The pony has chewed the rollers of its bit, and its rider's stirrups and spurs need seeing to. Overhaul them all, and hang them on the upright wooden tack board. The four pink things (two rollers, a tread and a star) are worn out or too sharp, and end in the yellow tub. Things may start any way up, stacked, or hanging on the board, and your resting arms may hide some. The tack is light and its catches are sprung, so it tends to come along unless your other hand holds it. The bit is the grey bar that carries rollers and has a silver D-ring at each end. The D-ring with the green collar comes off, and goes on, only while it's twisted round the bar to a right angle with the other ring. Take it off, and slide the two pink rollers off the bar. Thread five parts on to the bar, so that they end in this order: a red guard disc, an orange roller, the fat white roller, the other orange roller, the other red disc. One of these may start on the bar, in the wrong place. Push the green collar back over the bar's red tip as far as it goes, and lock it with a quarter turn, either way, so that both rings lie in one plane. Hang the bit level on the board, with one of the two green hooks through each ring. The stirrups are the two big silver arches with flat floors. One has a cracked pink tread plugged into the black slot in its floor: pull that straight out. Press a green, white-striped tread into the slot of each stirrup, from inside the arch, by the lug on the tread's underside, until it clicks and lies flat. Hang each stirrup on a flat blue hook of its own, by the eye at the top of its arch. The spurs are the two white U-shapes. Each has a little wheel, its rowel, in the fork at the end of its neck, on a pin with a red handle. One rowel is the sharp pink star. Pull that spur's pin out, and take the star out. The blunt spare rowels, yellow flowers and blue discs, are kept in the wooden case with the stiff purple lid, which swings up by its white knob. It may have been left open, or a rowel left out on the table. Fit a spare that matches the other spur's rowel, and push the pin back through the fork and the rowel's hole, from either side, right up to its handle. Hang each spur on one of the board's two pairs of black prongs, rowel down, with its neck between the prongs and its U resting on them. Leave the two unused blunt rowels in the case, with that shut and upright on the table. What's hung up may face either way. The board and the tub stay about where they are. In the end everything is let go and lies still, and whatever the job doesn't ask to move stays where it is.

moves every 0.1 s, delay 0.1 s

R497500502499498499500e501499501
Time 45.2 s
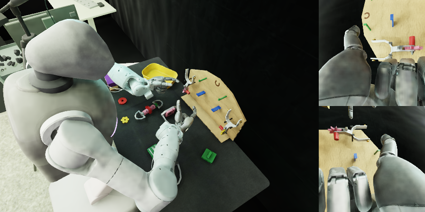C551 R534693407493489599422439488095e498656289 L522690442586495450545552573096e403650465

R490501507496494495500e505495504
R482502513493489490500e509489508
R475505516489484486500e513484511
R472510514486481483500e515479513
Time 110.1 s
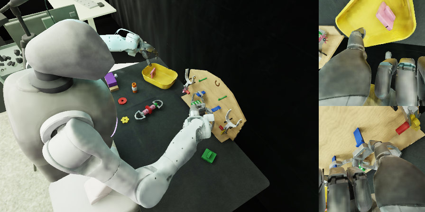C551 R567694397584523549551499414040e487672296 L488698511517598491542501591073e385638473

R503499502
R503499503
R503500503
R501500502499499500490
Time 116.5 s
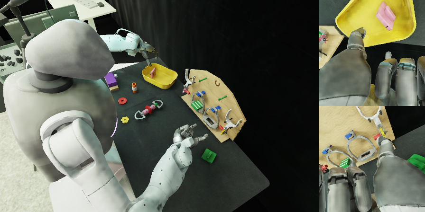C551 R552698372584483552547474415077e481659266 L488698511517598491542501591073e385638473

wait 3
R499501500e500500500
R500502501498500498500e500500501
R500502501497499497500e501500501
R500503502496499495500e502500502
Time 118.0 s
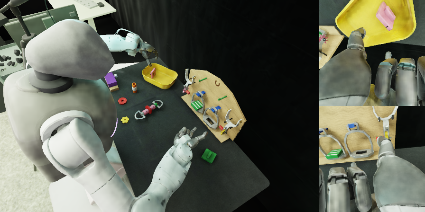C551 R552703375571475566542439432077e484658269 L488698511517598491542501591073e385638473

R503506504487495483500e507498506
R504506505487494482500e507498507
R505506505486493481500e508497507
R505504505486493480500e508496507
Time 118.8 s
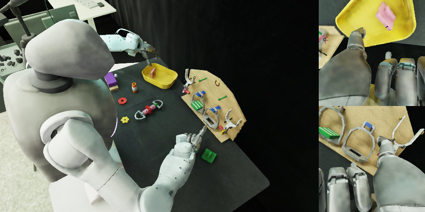C551 R556707379538476589501404473077e491655275 L488698511517598491542501591073e385638473

R505499506486490475500e509494508
R505498506486489474500e509493508
R504498505486489474500e509492508
R503497505486488473500e509492507
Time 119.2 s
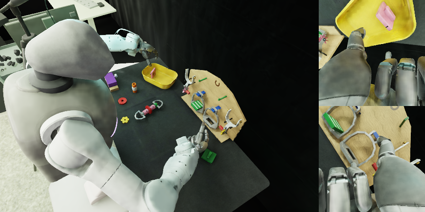C551 R558707381515486598465407492077e495652279 L488698511517598491542501591073e385638473

R502497505486487473500e509491508
R502498504487487473500e509491508
R501499504487486473500e508491508
R500500503486485474500e508490507
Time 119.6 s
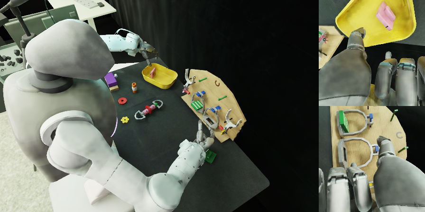C551 R559707383493506600430428500077e499648282 L488698511517598491542501591073e385638473

R500500501486484474500e508489506
R500501499486484475500e507489506
R499503497486484476500e507488506
R499504495486483476500e507488506
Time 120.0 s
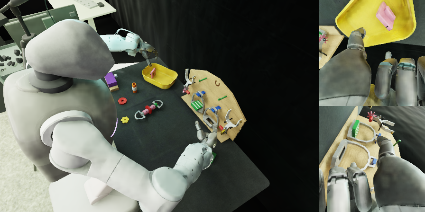C551 R558707383477534591409460492077e502644285 L488698511517598491542501591073e385638473

R500505492486482477500e506488506
R502506490486483479500e506488506
R502507488486483480500e505489505
R503507485486483481500e505489505
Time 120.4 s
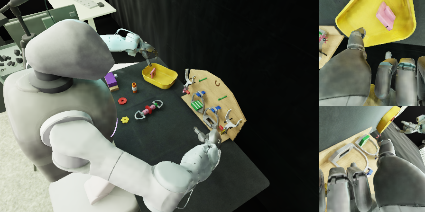C551 R559710379472562573405489472077e505638287 L488698511517598491542501591073e385638473

R505508483486484483500e504488504
R506507481486484484500e504489504
R507507479485485485500e503488503
R508506478485486486500e503489503
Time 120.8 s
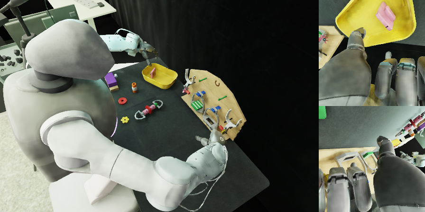C551 R561714370475583550414505450077e507633289 L488698511517598491542501591073e385638473

R508505477486487487500e503489502
R509505476487488488500e502490502
R510503477488488490500e502492503
R510502478488489491500e502492503
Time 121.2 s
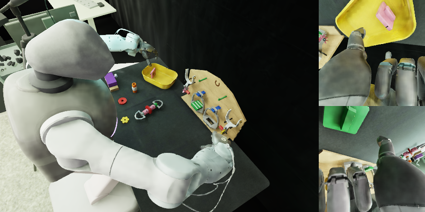C551 R565716360485595527427508433077e508629290 L488698511517598491542501591073e385638473

R510501479489491492500e501492502
R509500480490493493500e501493501
R508500482491494494500e501494501
R507499485493494496500e501496501
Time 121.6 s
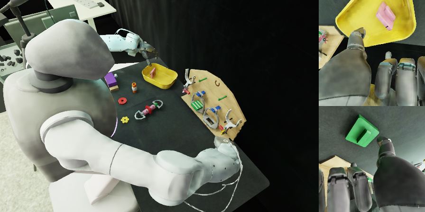C551 R569717351494599510437504423077e509626290 L488698511517598491542501591073e385638473

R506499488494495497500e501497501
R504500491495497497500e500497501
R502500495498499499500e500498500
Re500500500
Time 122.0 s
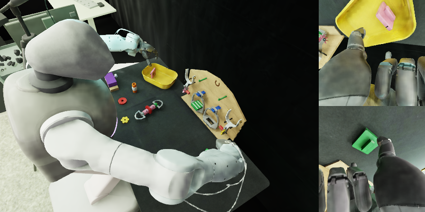C551 R571716346498600502441500419077e509624291 L488698511517598491542501591073e385638473

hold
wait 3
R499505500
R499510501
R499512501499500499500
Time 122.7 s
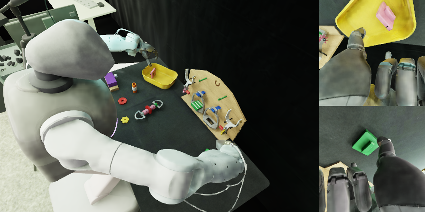C551 R571717346498600501441500419077e509625291 L488698511517598491542501591073e385638473

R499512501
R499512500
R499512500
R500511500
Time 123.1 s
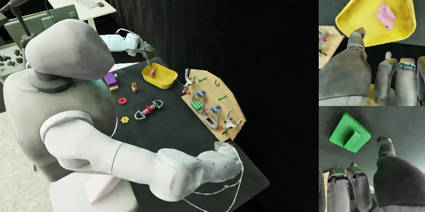C551 R571723346499600500441500419077e509628293 L488698511517598491542501591073e385638473

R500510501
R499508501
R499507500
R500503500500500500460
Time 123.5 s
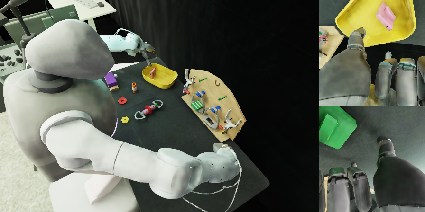C551 R571727346499600500441500419077e509631295 L488698511517598491542501591073e385638473

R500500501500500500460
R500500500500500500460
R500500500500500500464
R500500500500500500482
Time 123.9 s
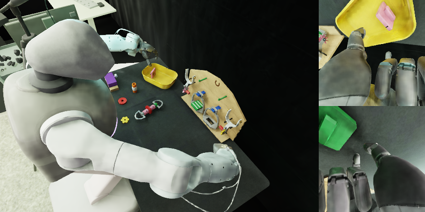C551 R571728346499600500441500419010e509631295 L488698511517598491542501591073e385638473

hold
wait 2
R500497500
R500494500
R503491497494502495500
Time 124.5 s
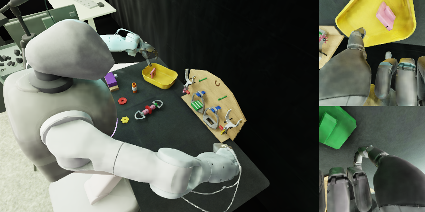C551 R571727347499600501442500419000e509630295 L488698511517598491542501591073e385638473

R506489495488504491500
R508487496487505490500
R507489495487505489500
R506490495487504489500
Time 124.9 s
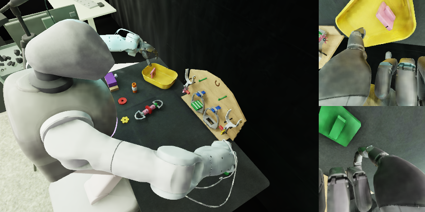C551 R573722345512598484436495423000e510622293 L488698511517598491542501591073e385638473

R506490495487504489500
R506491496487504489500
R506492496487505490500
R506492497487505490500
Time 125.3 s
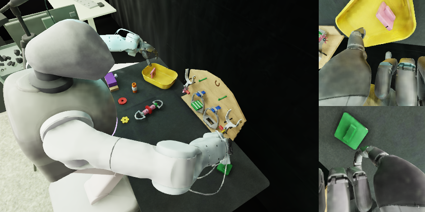C551 R576718342525589463430491429000e510617295 L488698511517598491542501591073e385638473

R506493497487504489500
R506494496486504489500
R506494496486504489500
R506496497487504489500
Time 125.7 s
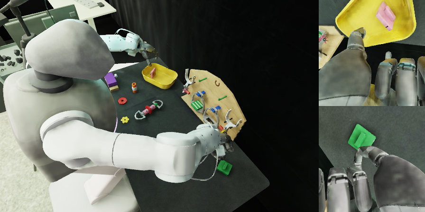C551 R579715341536575444423489437000e511616302 L488698511517598491542501591073e385638473

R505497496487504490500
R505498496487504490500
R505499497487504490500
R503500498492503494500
